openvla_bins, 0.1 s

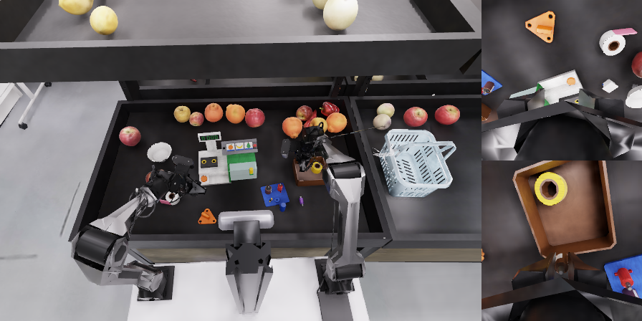R 255 0 1162, 1 40 91, -20 90 -39, 16. L -179 95 993, 16 17 97, -95 -25 20, 49. Camera 1084, -2 -54 -84

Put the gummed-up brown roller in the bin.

129 126 129 128 129 129 0 128 128 128 128 128 128 144
